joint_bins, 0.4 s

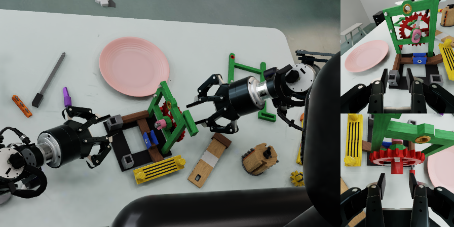R joints 91 -37 -31 86 47 6 -27, 363 -118 126, 12 55 -83, 93 24 29, 40. L joints -50 38 16 -87 -48 -27 -9, 352 79 94, 47 -79 -40, -88 -41 -23, 37. Camera 3 203 857, 42 -30 -85, -15 -95 27

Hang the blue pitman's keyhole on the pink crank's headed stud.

128 128 128 128 128 128 128 118 124 154 130 107 107 150 126 108
